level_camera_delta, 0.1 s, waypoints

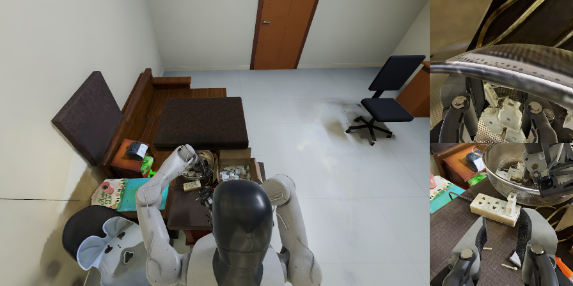R -81 946 483, -55 16 82, 82 -5 57, 31. L -74 1045 683, 45 88 13, -74 45 -49, 29. Camera 1078, -1 75 66, 100 2 0

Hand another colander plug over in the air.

R500500500498501500501 L480464494501500500476
